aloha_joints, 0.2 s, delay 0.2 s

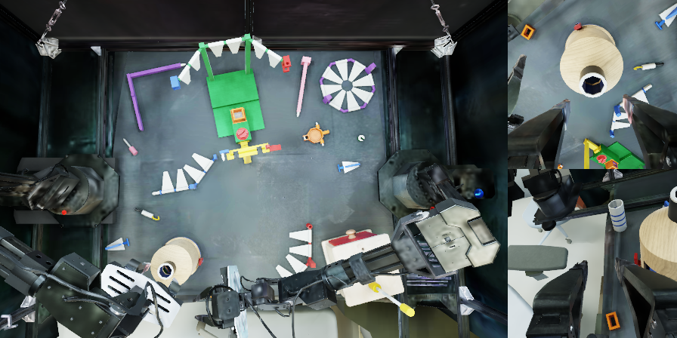R joints 29 29 3 49 -19 -25, -278 122 157, -25 91 -32, 95 16 -28, 28. L joints -35 -4 9 -1 86 84, -186 194 216, 0 1 -100, 51 86 0, 55. Camera -20 6 857, 9 -2 -100, -1 -100 2
[-0.611, -0.070, 0.154, -0.009, 1.496, 1.469, 0.89, 0.504, 0.501, 0.048, 0.854, -0.330, -0.443, 0.45]

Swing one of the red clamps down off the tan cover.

[-0.611, -0.070, 0.154, -0.009, 1.496, 1.469, 0.88, 0.534, 0.529, 0.104, 0.893, -0.460, -0.477, 0.44]
